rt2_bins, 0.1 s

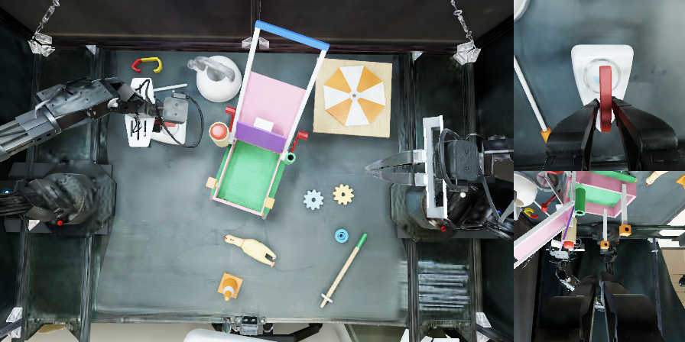R 58 -197 335, -1 85 -53, -100 -2 -1, 0. L 188 239 89, -1 -17 -99, -100 0 1, 10. Camera 11 3 855, 8 -1 -100, 1 -100 2

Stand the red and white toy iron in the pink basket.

0 128 128 128 128 128 128 255 124 128 148 120 117 119 255
